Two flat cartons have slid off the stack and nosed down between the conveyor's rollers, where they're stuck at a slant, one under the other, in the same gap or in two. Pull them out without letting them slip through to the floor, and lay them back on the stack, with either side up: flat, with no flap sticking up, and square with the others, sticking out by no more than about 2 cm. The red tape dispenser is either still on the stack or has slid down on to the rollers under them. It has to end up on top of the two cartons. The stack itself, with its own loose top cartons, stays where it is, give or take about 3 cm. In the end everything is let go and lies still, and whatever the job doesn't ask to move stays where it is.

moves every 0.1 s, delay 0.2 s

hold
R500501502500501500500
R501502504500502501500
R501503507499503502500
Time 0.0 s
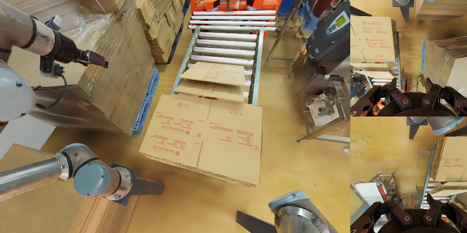C561 R632589287513589545404499529088 L413587355513588546404499528087

R502505510499505503500
R502506514499506503500
R502507518499508504500
R501508521499510504500
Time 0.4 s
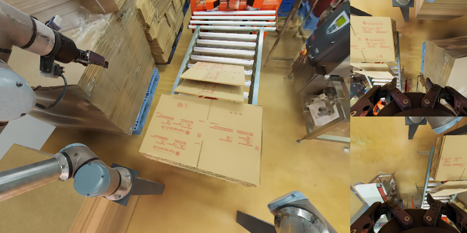C561 R633590288512589544405498532088 L413587355513588546404499528087

R500510525499511505500
R499511529499512505500
R497513534499514505500
R495515538499515505500
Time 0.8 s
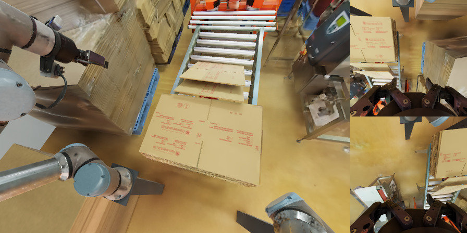C561 R633592293512590542408494539088 L413587355513588546404499528087

R493517542499516505500
R489518546500517505500
R486520549500518505500
R481522552501519505500
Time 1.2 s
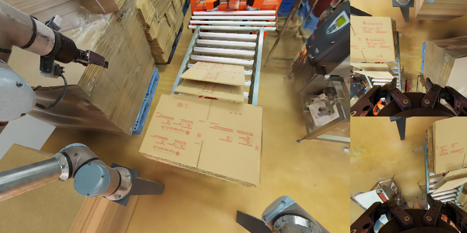C561 R632596302513591540414491550088 L413587355513588546404499528087

R476524555502520505500
R471525558502521505500
R465527560503522505500
R459529561504522505500
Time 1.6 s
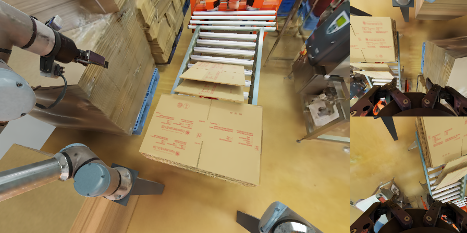C561 R627601314515591538423487562088 L413587355513588546404499528087

R453530561505522505500
R446532561507523505500
R440533560508523505500
R434534558509523505500
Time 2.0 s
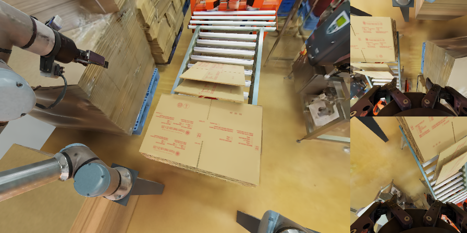C561 R618608328518591537436482575088 L413587355513588546404499528087

R428535555510523506500
R423536552511522506500
R418537548511522507500
R414538543512522507500
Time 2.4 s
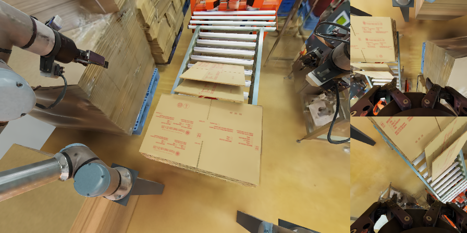C561 R603616342522589539452475584088 L413587355513588546404499528087

R411538538513521508500
R408538533513520508500
R407538527514520509500
R406537521514519509500
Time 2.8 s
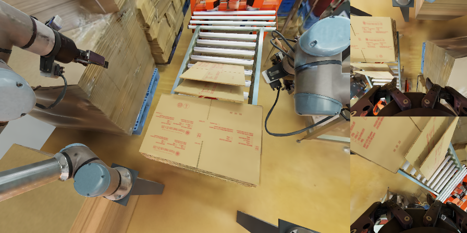C561 R583625352524587543470464588088 L413587355513588546404499528087

R407536516514518510500
R409535511514517510500
R412534506513516511500
R415533502513515511500
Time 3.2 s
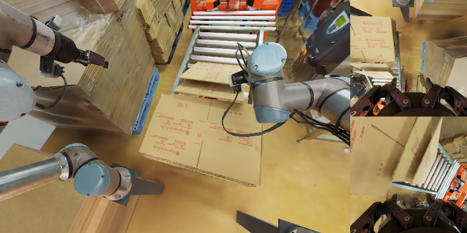C561 R561634358525583549487453587088 L413587355513588546404499528087

R420531498512513511500
R425529495511512510500
R431527492511511510500
R437524491510510509500
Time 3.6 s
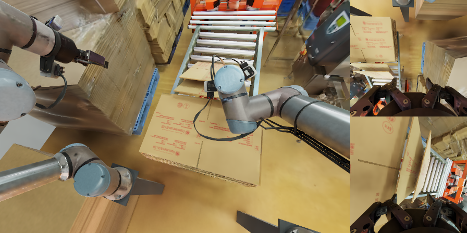C561 R540642358524580555503443582088 L413587355513588546404499528087

R444522490509509508500
R451519490508508508500
R460516491506506507500
R468512493505505505500
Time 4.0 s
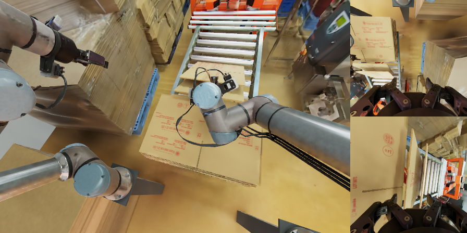C561 R525648356523577559514437577088 L413587355513588546404499528087

R477508495503503504500
R486505497502502502500
R492503498
R496501499
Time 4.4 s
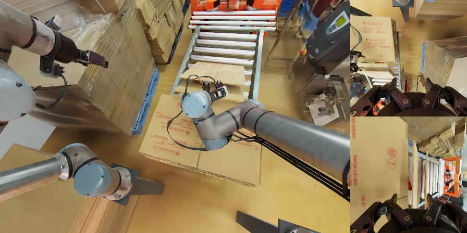C561 R517652354522576561520435573088 L413587355513588546404499528087

R498501500
hold
hold
hold
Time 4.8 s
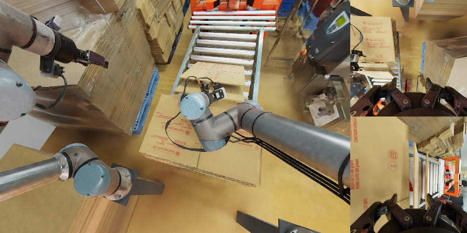C561 R515652354522576562521435572088 L413587355513588546404499528087

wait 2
R499500503506500499460
R497501507512499497460
R499504510517499496460
R501507511519499494490
R504509514518499494460
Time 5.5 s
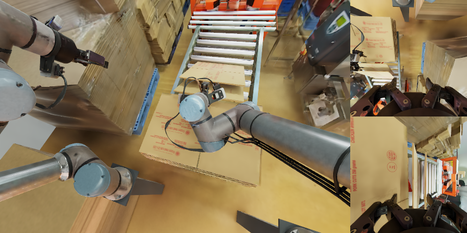C561 R515652355523573565521431569081 L413587355513588546404499528087

R505511515516499495468
R505509512511500496479
R506509513507500497479
R506509514503500498490
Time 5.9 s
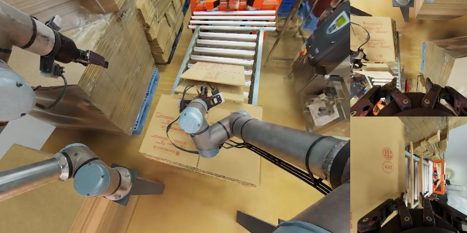C561 R515654359525561575517421558042 L413587355513588546404499528087

R505508513
R506507516
R506507517
R506507516
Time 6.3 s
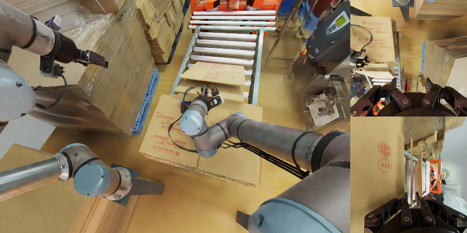C561 R516656362526557578516418555026 L413587355513588546404499528087

R506506515
R504505510500500500474
R503503507500500500474
R502502504500500500474
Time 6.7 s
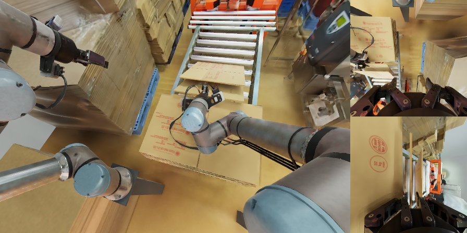C561 R517657365526557578516418555026 L413587355513588546404499528087

R501501502
R501501501500500500487
R501501500500500500493
R501500500500500500493
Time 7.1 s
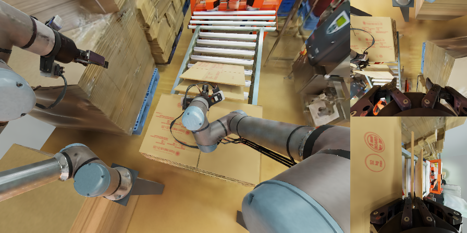C561 R518658367526557578516418555007 L413587355513588546404499528087

R500500500500500500493
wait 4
R501496502501500500493
R501492504502500500493
R500488499
R498484493503500499493
R492473474504500499493
R486464455505500499493
R482456440504500499493
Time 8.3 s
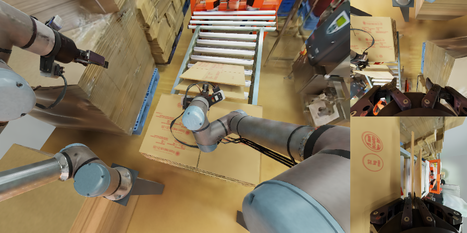C561 R518656366526556579515417554007 L413587355513588546404499528087

R479451430504500499493
R482458439503500499493
R486467451
R490475463
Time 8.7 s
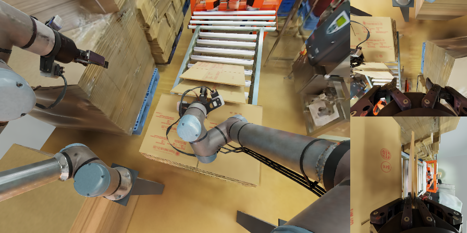C561 R514647354527553581515415551007 L413587355513588546404499528087

R492481471
R493483475501499500493
R493485477
R493485478
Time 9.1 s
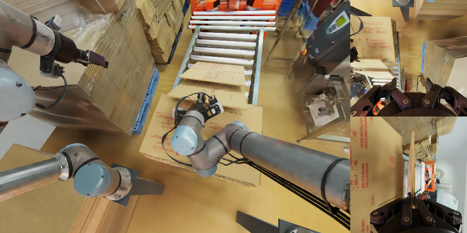C561 R511640344527552581514414550007 L413587355513588546404499528087

R494487480
R495487480502499501493
R495487480502498501493
R495486479502497502493
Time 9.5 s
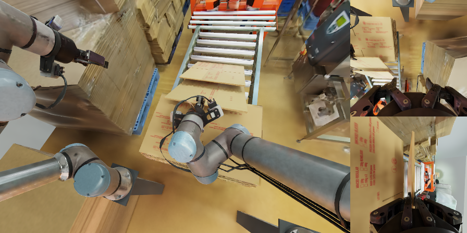C561 R510637339526551582513414550007 L413587355513588546404499528087

R495486479502497502493
R496486478502496502493
R495486478502496502493
R496486478502496502493
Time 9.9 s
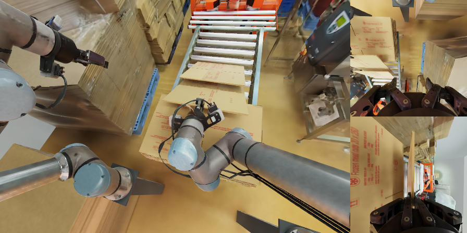C561 R509635334524550583513414549007 L413587355513588546404499528087

R496486479502496502493
R496486479501496502493
R496487479501496502493
R496486479501497502493
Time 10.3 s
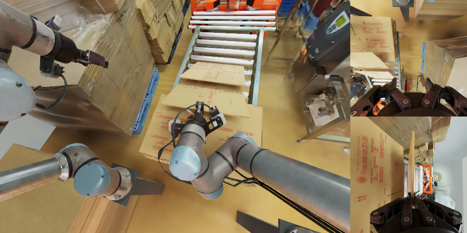C561 R508632329521550584513413548007 L413587355513588546404499528087

R497487479501497502493
R497487478501497502493
R497487478501497502493
R497486478501497502493
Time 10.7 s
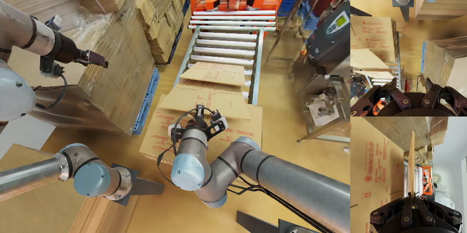C561 R507629324518549585513413548007 L413587355513588546404499528087

R497487479501497502493
R497487479501497502493
R497487479501497502493
R497487478501497502493
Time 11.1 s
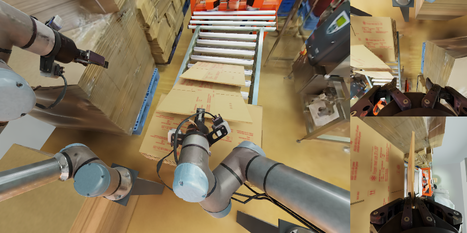C561 R506626319515549586513413547007 L413587355513588546404499528087

R497487478501497502493
R497487478501497502493
R497487478500496502493
R497487478500496502493
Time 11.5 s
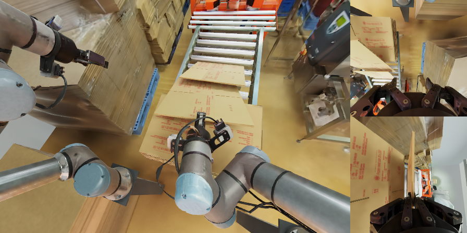C561 R506623314512549587513413547007 L413587355513588546404499528087

R497487479500497502493
R497487479501497502493
R497487479501497502493
R497487478501497502493
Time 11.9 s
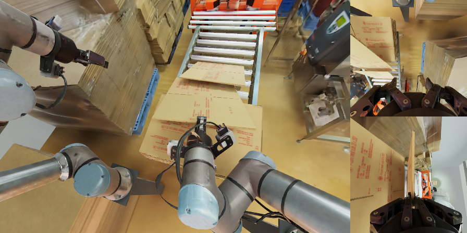C561 R505620309509549587513413547007 L413587355513588546404499528087

R498487478501497502493
R498487478501497502493
R498487478501497502493
R498486478501497502493
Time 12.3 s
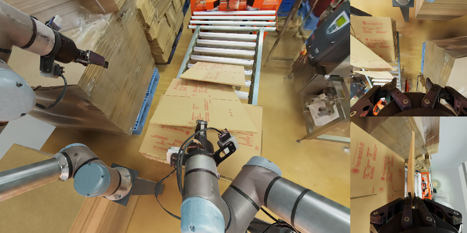C561 R504617304506548587513413547007 L413587355513588546404499528087

R498487479501497502493
R498487479501498502493
R497487479501498502493
R497487478501498502493
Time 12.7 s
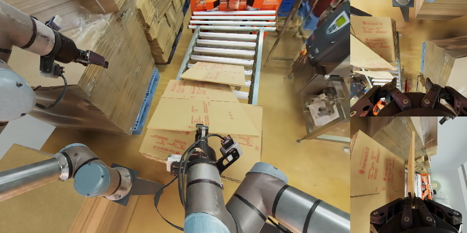C561 R504614299503548588513413547007 L413587355513588546404499528087

R497487478501497501493
R497487478500497501493
R498487478500497501493
R498487478500497502493
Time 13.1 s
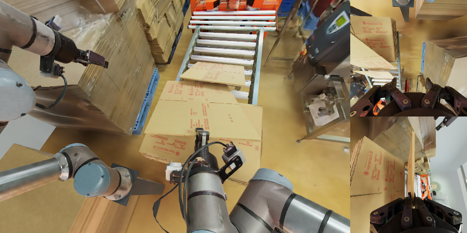C561 R503611294501547588513413547007 L413587355513588546404499528087

R498487479501497502493
R498487479501498502493
R498487479501498502493
R498487478501498502493
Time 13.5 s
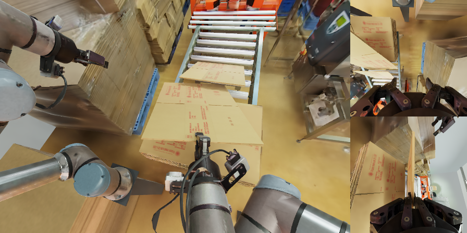C561 R502608289498547588513413547007 L413587355513588546404499528087

R498487478501497502493
R498487478501497502493
R497487478501497502493
R497487478501497501493
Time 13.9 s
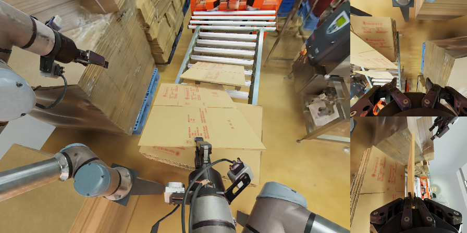C561 R502606283496546588514413547007 L413587355513588546404499528087

R498488479
R498488479500498501493
R498487479500498502493
R498486479500498502493
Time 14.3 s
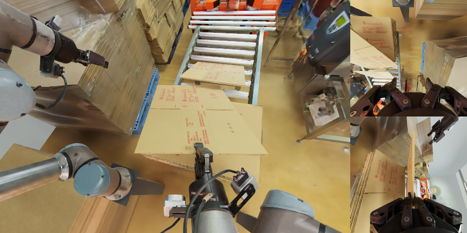C561 R501603278493546589513412546007 L413587355513588546404499528087

R497485478501497502493
R497486478501497502493
R497486478501497502493
R497486478501497502493
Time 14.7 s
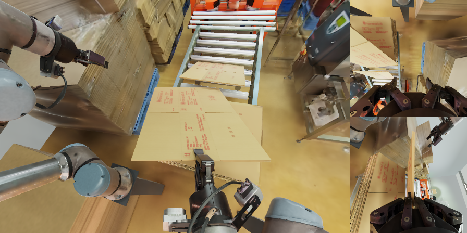C561 R501600273491546588513413547007 L413587355513588546404499528087

R497486479501498502493
R497472472503497502493
R497458465505497503493
R501459475507497502493
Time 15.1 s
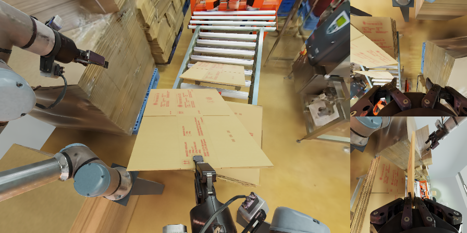C561 R500597268488545588513412546007 L413587355513588546404499528087

R506465487507497501493
R510474500508497500493
R513481509507497500493
R515485513507497499493
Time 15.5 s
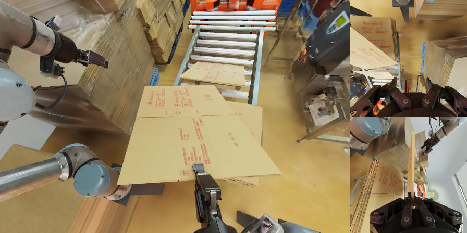C561 R500589262485541590513411543007 L413587355513588546404499528087

R515488516507496499493
R513491513506497499493
R513495514505497499493
R513498515505497498493
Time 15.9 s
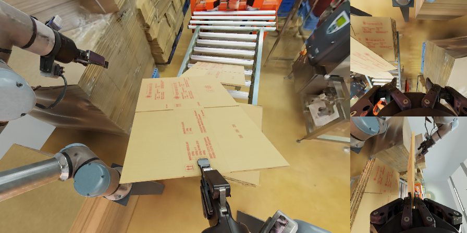C561 R503585265483536592512408538007 L413587355513588546404499528087

R513501517504496498493
R514503518504496498493
R514504519504495498493
R515504519504495498493
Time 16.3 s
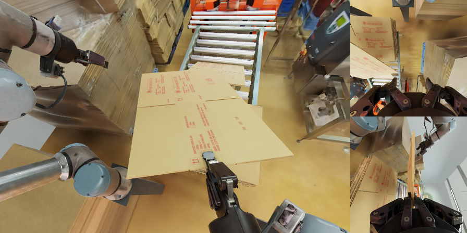C561 R506584269481532593509407534007 L413587355513588546404499528087

R515504519504495498493
R514504517504496498493
R514504517504496498493
R514504517504496498493
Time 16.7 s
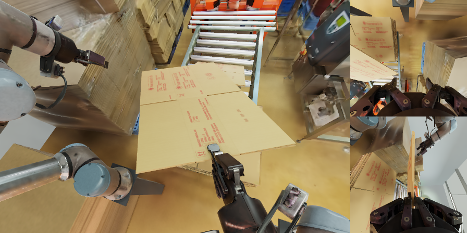C561 R509586273478530593506405532007 L413587355513588546404499528087

R514504518504496498493
R515504518504496498493
R515504518504495498493
R515505518504495497493
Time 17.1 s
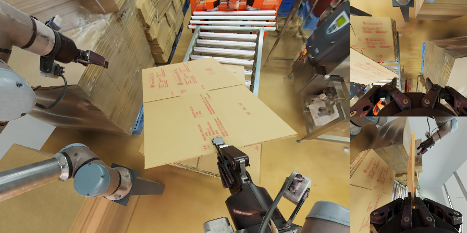C561 R512587278475527593503404529007 L413587355513588546404499528087

R515505518504495497493
R514504517504496498493
R513504516504496498493
R512503515504496498493
